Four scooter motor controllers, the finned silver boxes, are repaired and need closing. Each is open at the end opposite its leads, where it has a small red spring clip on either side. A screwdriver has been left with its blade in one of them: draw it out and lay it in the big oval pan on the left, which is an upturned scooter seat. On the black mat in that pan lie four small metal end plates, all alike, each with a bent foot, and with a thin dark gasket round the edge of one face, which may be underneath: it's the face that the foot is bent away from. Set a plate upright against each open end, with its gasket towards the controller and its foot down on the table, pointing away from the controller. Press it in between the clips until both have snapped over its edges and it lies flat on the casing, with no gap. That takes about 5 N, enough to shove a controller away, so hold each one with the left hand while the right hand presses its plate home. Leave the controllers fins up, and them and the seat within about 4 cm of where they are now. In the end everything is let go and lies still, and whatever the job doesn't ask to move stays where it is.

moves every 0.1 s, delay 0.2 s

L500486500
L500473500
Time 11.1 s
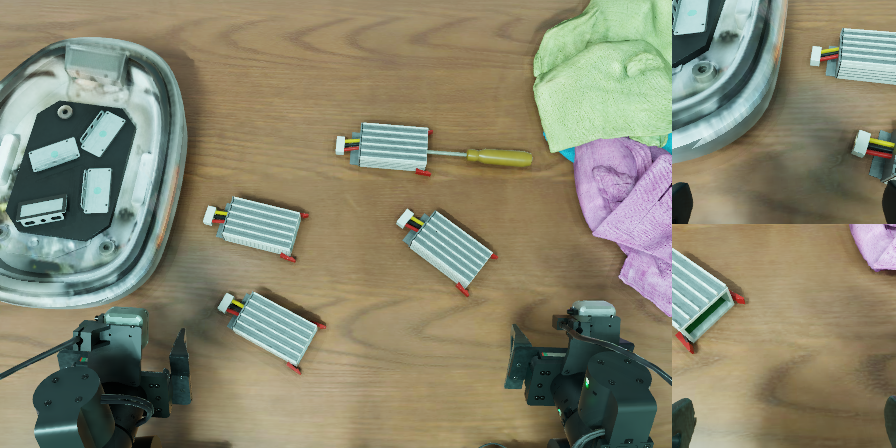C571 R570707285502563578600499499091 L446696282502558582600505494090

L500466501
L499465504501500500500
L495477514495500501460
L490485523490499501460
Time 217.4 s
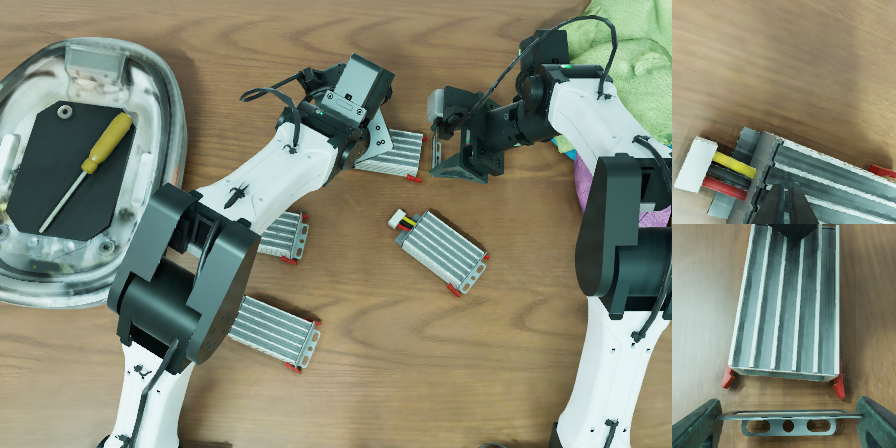C571 R537719351431572507509499600064 L513716356520586547591466523003

R491505498496500500490 L503507497
R491505498497501500490 L503507497
R491504500 L503507497
R490505498497503500490 L503506497
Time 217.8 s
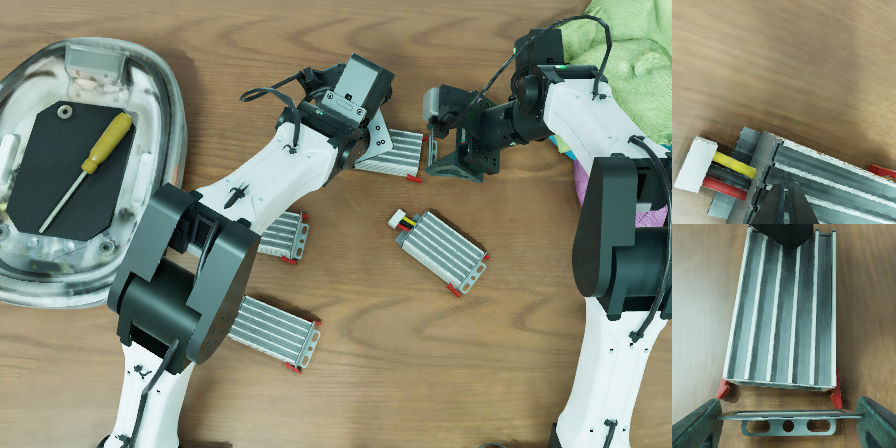C571 R535719352431572508510499600064 L513716356520586547591466523003

R489505497497504500490 L503507497
R489505494496504501490 L503507497
R490503492495502501490 L503507497
R490503492496501501490 L503507497
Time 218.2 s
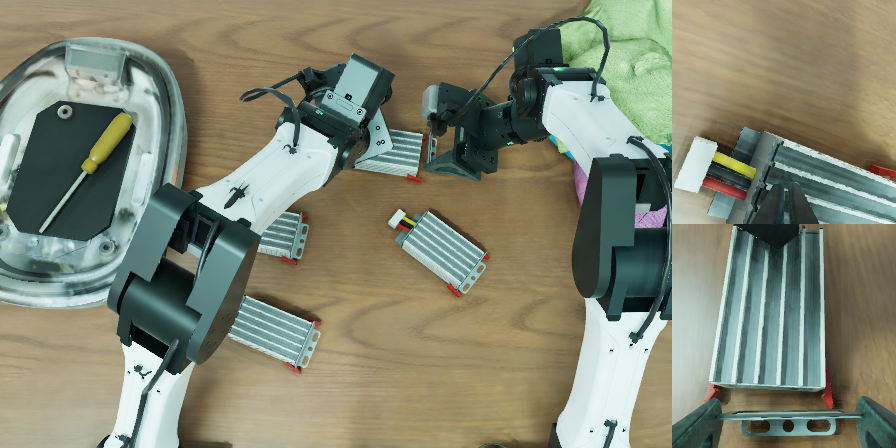C571 R535719353431572511513498599064 L513716356520586547591466523003

R490503492496500501490 L503507497
R490503492496500501490 L503506497
R491503494497499501490 L503507497
R491502494 L503507497
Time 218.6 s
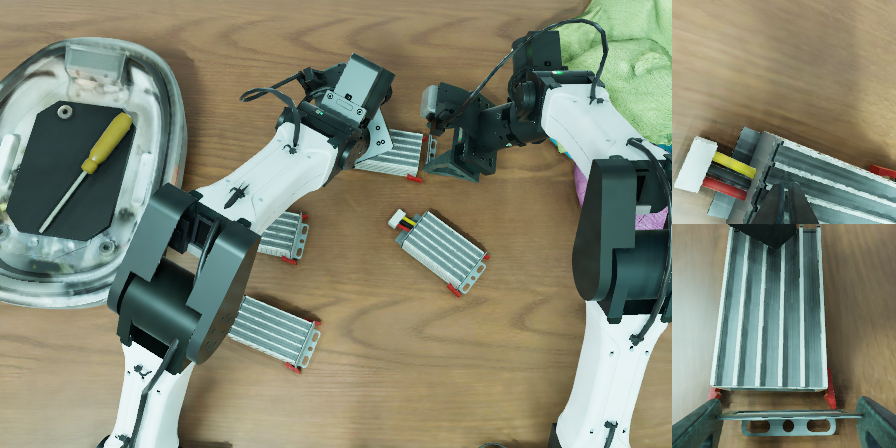C571 R535720353432572511515499599064 L513716356520586547591466523003

R492502495 L503507497
R492501495 L503507497
R492501496 L503507497
R493500496 L503507496
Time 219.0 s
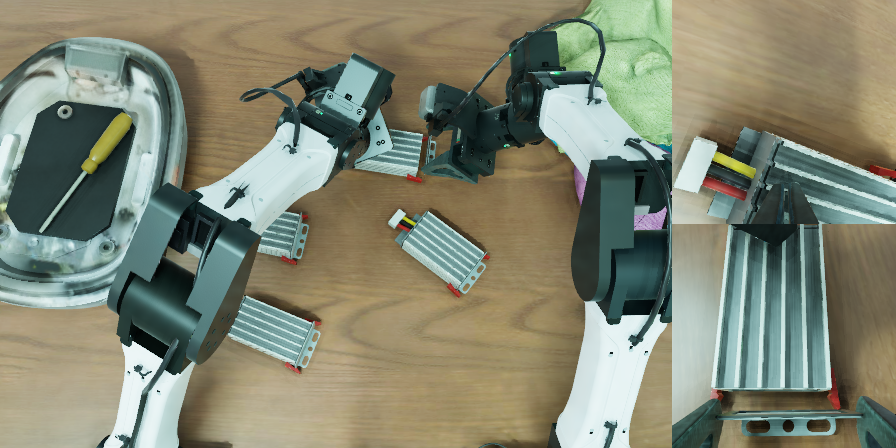C571 R535720352433573511516500599064 L513716356520586547591466523003

R493500496 L503506497
R493500497 L503507497
R494500497 L503506497
R494499498 L504507497
R496499499 L505507497
R496499499 L505507497
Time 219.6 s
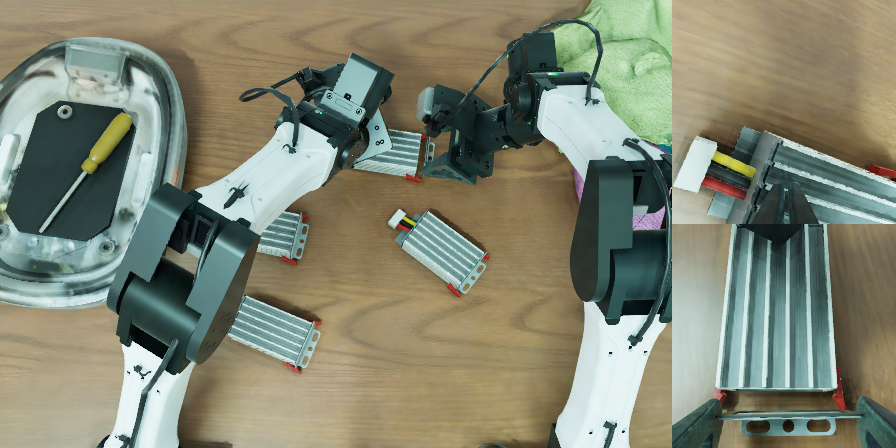C571 R534720352433573510516501599064 L513716356520586546591467523003

R496499499 L505507497
R497499499 L505506497
R497499499 L505507496
R496499499 L505506497
R496499499 L505507497
R497499499 L505507497
R497499499 L505507496
R497499499 L505507497
R497499499 L505507496
R498499499 L505507496
R499498499500500500490 L505507496498502499500
R502498499 L505507497
R505498499 L505507496498502499500
R507498499 L505507496498502499500
R509498498 L505507496498502499500
R512498498 L505507496498502499500
R512498498 L505507496498502499500
R511497500 L505507496498502499500
R517499506502503497490 L505507496498502499500
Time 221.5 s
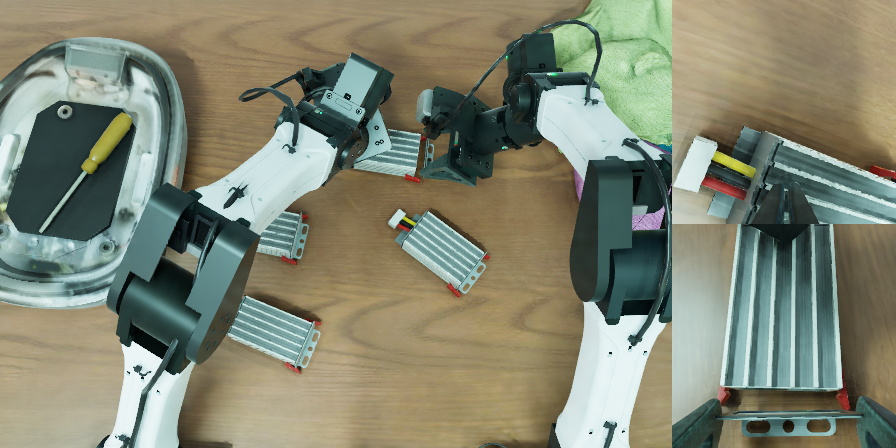C571 R533720350431572508514502599064 L513716356519586547592467523003

R520500507501504496490 L506507496498502499500
R520500506501504496490 L506507496498502499500
R520500507501504496490 L506507496498502499500
R519500507501504496490 L506507496498502499500
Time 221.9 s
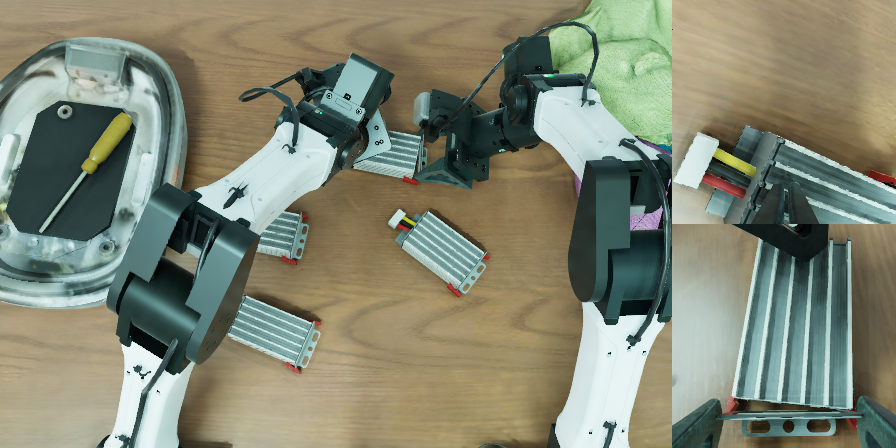C571 R532720349429571507512502599064 L512716356519586547592467523003

R518501507501504495490 L506507497498502499500
R515501506501503495490 L506507496498502499500
R512500507502502495490 L506507496498502499500
R510500507503502496490 L506507496498502499500
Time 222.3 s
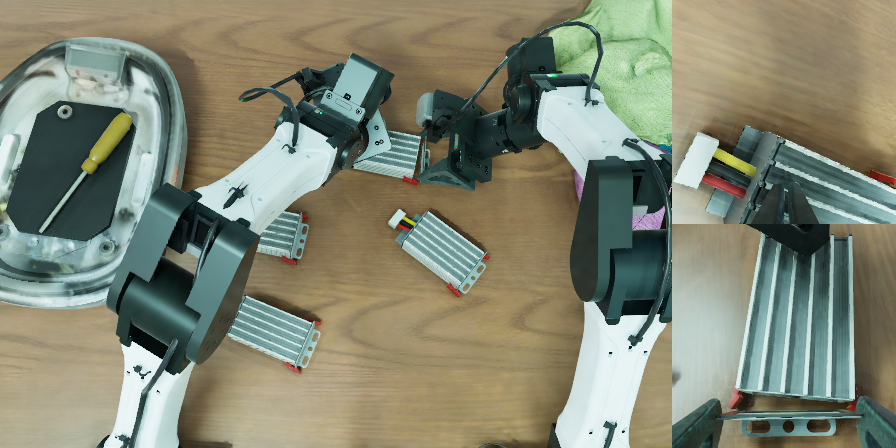C571 R533720349429570506512504599064 L512716356519586547592467523003

R506499506503501497490 L506507496498502499500
R503498504502501498490 L506507497498502499500
R501497504 L506507496498502499500
R501497503 L506507497498502499500
